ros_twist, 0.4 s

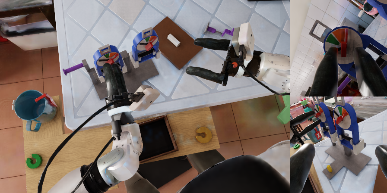R 258 -166 214, 75 65 -15, 61 -76 -24, 74. L 336 4 212, 93 -34 10, -10 -51 -86, 18. Camera 141 43 680, 21 -13 -97, -54 -84 0

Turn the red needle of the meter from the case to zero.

right_twist: {linear: {x: 0.000, y: 0.000, z: 0.000}, angular: {x: 0.00, y: 0.00, z: 0.00}}
right_gripper: {position: 0.075}
left_twist: {linear: {x: 0.000, y: -0.002, z: 0.002}, angular: {x: -0.01, y: 0.00, z: 0.01}}
left_gripper: {position: 0.011}
